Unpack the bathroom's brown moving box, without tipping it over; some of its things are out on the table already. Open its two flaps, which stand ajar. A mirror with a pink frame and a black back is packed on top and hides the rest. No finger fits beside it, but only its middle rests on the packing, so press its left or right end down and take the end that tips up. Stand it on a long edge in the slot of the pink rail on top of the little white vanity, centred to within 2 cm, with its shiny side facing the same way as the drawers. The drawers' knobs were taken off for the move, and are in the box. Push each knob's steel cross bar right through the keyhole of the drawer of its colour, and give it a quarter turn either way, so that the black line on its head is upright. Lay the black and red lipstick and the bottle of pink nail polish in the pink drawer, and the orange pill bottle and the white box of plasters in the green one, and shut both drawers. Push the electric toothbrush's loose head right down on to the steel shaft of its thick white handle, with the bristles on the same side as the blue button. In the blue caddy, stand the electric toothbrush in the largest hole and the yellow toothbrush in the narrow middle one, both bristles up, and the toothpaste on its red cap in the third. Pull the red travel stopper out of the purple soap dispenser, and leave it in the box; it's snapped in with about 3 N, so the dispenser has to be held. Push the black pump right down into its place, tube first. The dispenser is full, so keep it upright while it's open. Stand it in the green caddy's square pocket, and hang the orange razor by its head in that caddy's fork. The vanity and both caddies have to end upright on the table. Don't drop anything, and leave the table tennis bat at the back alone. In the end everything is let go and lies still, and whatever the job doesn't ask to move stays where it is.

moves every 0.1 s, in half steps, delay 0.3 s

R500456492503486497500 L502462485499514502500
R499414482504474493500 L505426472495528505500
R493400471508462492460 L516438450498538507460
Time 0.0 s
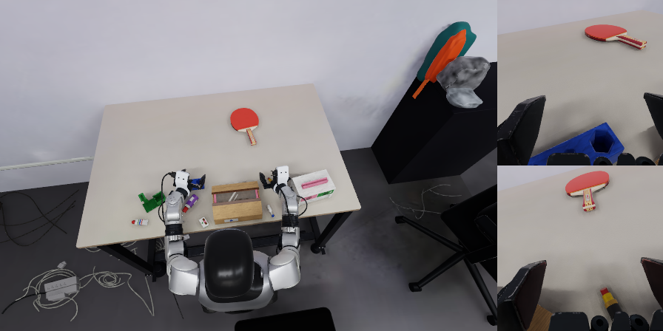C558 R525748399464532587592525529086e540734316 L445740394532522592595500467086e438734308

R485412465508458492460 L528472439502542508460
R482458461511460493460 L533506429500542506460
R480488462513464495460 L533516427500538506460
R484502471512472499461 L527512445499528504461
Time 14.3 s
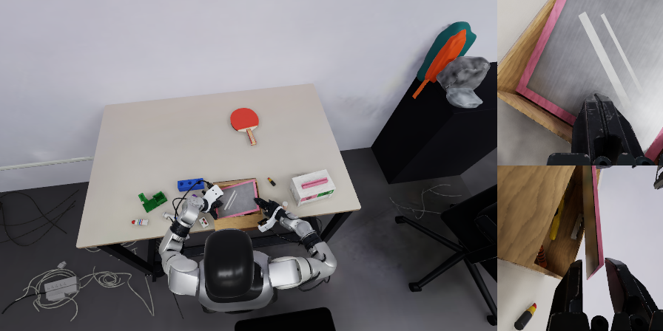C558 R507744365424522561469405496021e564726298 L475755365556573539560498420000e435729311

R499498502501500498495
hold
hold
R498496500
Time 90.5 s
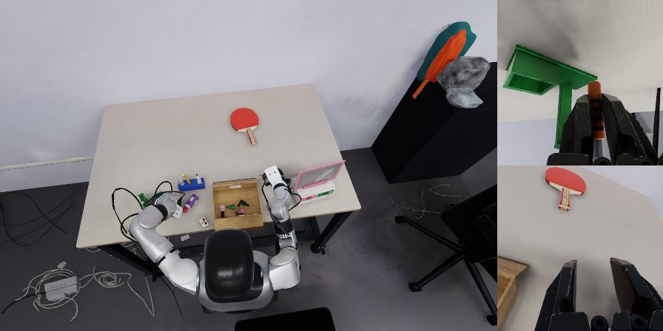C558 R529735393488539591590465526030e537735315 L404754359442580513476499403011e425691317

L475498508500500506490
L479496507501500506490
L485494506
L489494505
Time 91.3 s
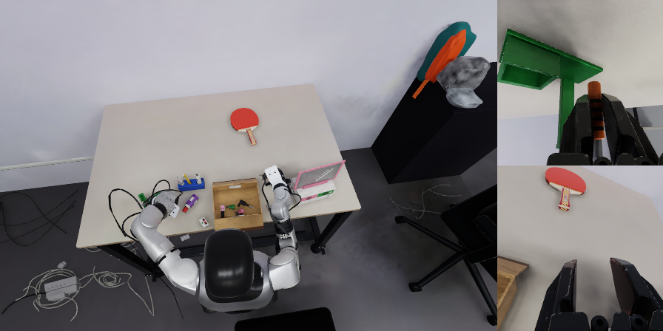C558 R529735393488539591590465526030e537735315 L400754361439578513475498403011e425692318

L496498501
hold
hold
hold
L495498503
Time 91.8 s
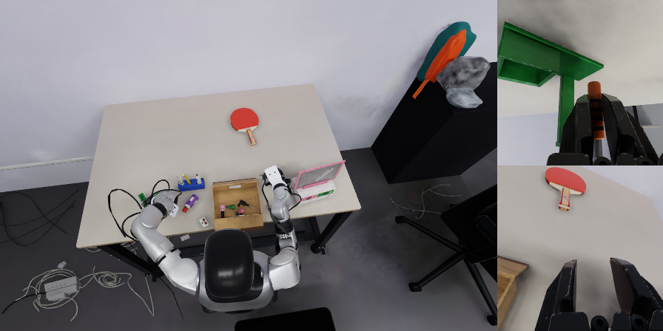C558 R529735393488539591590465526030e537735315 L399754361438578514476498403011e425692318

L491498506
L490498511
L493500512
L495502512
L495502512
L495500512
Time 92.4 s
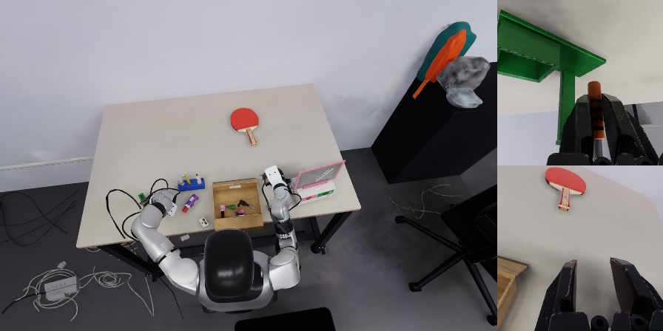C558 R529735393488539591590465526030e537735315 L397753363438577514475498403011e426693318

L493500514
L493500514
L495500514
L493498512
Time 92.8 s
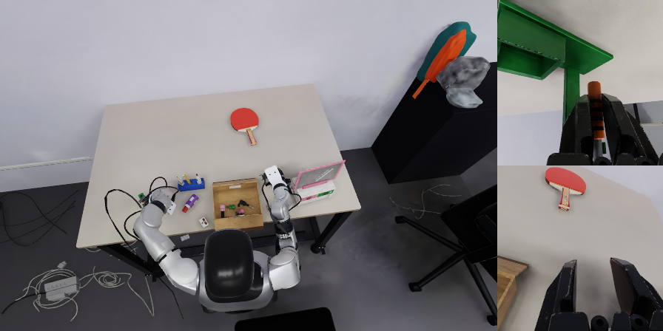C558 R529735393488539591590465526030e537735315 L396754364438577514475497403011e426694319

L493498512
L496504509
L500508506
L502510501
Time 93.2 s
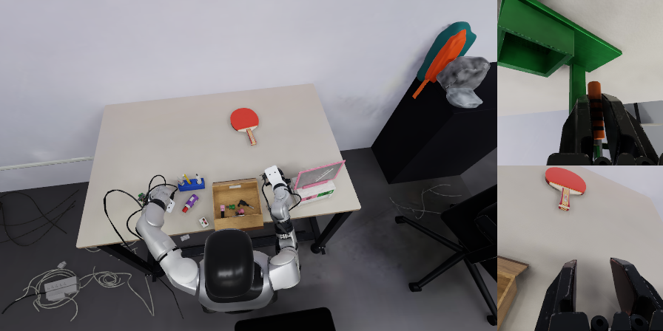C558 R529735393488539591590465526030e537735315 L395754366438577514475497403011e428696320

L502510501
L502506501
hold
hold
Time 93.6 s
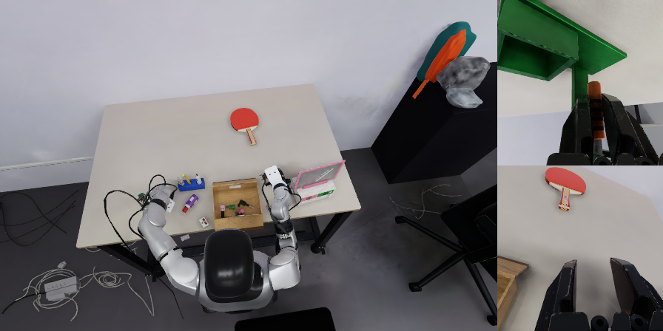C558 R529735393488539591590465526030e537735315 L394755367438577513475497403011e428697321

hold
R485504475493490498500 L500500502500498500514
R470510448484480496500 L500500502500500500514
R467510444483480496500 L500500500498500500510
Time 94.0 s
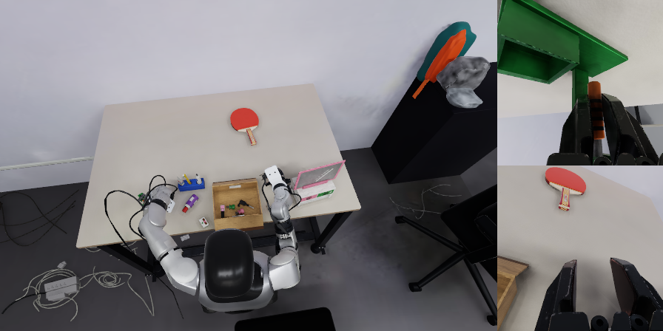C558 R529735393488539591590465526030e538735315 L394756367438577514475497403011e429698321

R468514446482476494500 L511484495
R468518446480472493500 L525470492
R466520447480466493500 L535460491
R463524452478462493500 L537458491
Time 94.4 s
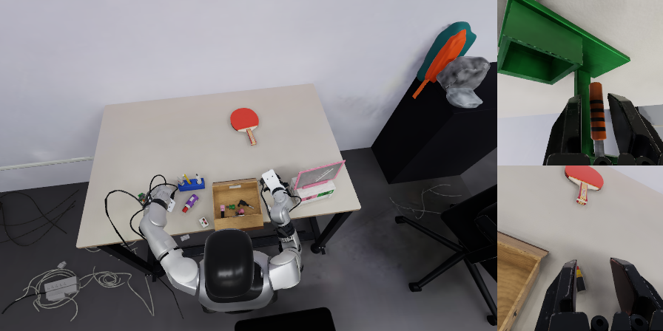C558 R524736385479547586585466540030e541735313 L395755367438578513476498403023e428696321

R467524459480462493500 L523474494
R470524462480462493500 L512490497
R471520468482460494500 L504498501
R472518472484460494500 L503496503
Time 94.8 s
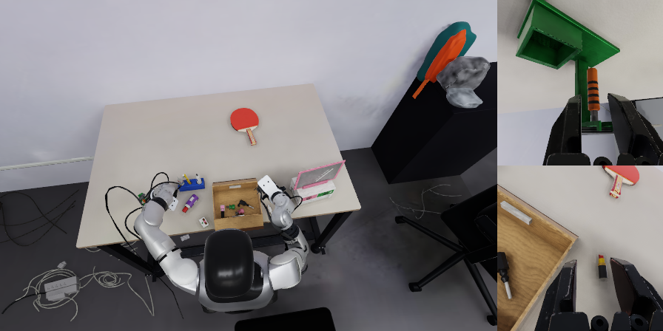C558 R519739377464558573573468561030e547732313 L400749366439578513476498403023e427691320

R475520475484460494500 L503496503
R478520477483462492500 L503496503e495506495
R480520478483462492500 L503496503e495506495
R480520480484462494500 L503498505
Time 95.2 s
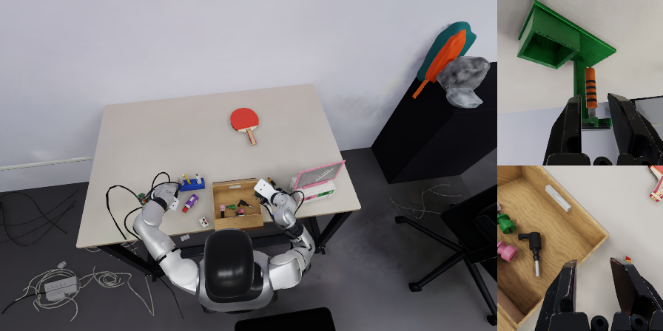C558 R514742372452565559556471577030e551730313 L400749365438578513476497403023e427691320

R481520482484460494500 L500500502
R483518484486460493500
R485518483486462493500
R486518485486462493500
